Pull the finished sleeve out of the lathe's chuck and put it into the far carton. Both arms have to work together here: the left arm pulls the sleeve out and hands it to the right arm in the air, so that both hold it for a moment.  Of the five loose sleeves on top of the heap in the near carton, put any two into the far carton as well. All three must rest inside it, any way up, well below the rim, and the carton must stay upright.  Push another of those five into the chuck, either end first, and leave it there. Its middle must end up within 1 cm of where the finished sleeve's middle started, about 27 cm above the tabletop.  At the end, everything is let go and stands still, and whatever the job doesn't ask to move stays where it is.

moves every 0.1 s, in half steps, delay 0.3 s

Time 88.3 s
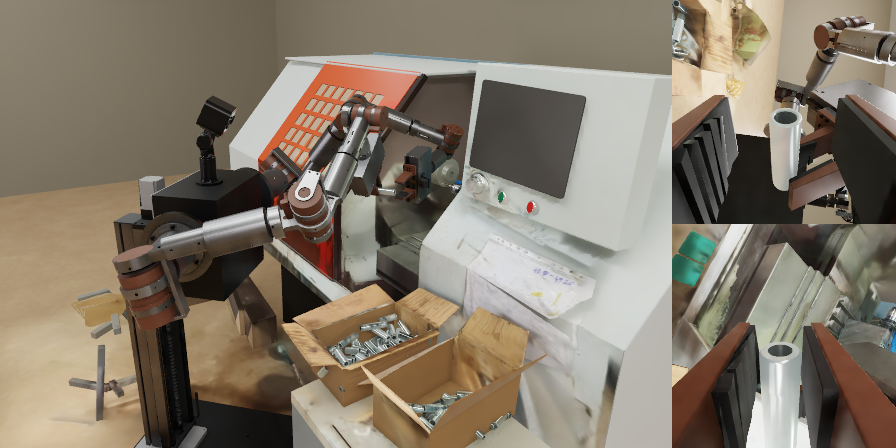C520 R526607616527578556533438571018e489594515 L543605614444518419493402483040e515558682 E516528

R543552395488518510490
R545552397488518512490
R545552399488518510490
R545554397486518510490
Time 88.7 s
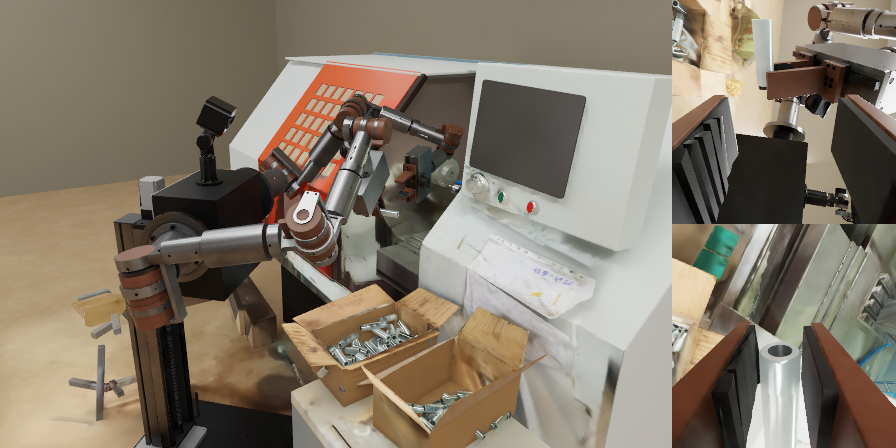C520 R528614596527582550540443572018e491599499 L543605614444518419493402484040e516558683 E516528

R545552397486518512490
R543552397488518512490
R543552397488518510490 Le504498510
R543552399486518510490 Le504498512
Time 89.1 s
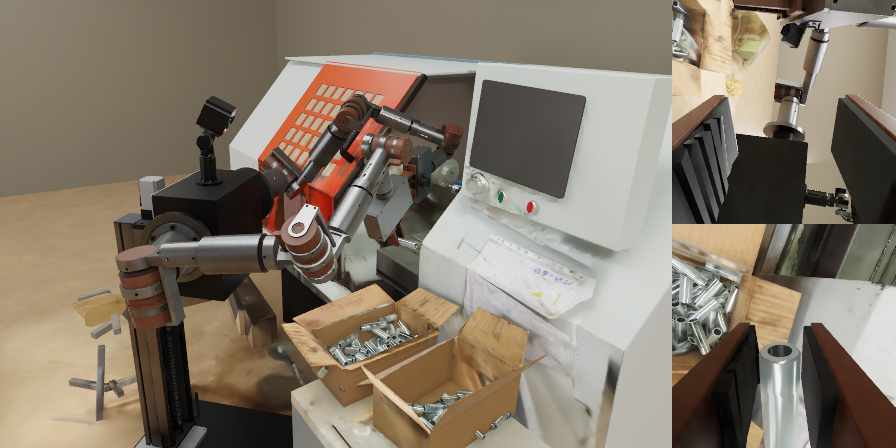C520 R539627571526590535556456571018e490603487 L543605614444518419493402484040e516558683 E516528

R543552399486518510490
R543552399488518510490
R543552399488518512490
R543552399488518512490
